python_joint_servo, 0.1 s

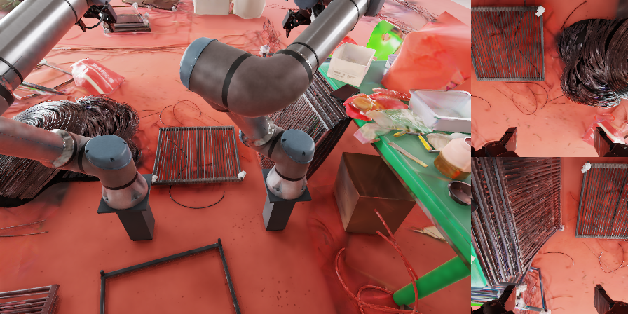R joints 45 -127 110 -95 -70 -41, 377 -358 730, 50 0 -87, -1 100 -1, 88. L joints 71 -126 111 -103 -81 -15, 376 355 734, 50 -1 -87, 1 100 0, 87. Camera -571 2 1057, 69 -11 -71, -11 -99 6
right.servo_j([0.792, -2.210, 1.921, -1.657, -1.223, -0.721])
right.gripper.move(0.088)
left.servo_j([1.246, -2.201, 1.936, -1.795, -1.419, -0.264])
left.gripper.move(0.087)

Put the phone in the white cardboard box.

right.servo_j([0.764, -2.141, 1.915, -1.678, -1.256, -0.653])
